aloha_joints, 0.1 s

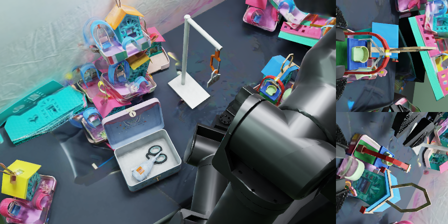R joints 51 -56 46 -99 3 -33 -59, 55 -251 97, 87 15 -47, 31 -91 28, 30. L joints 0 30 -56 -101 -1 4 -32, 182 -134 88, 2 -91 -42, -100 -3 0, 36. Camera -22 469 1084, 33 -33 -89, -70 -71 0
[0.000, 0.525, -0.971, -1.757, -0.012, 0.076, -0.552, 0.43, 0.896, -0.983, 0.805, -1.724, 0.055, -0.574, -1.028, 0.36]

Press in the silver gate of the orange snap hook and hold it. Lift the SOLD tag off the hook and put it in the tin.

[0.000, 0.526, -0.970, -1.758, -0.008, 0.078, -0.565, 0.44, 0.896, -0.983, 0.805, -1.724, 0.055, -0.574, -1.028, 0.36]
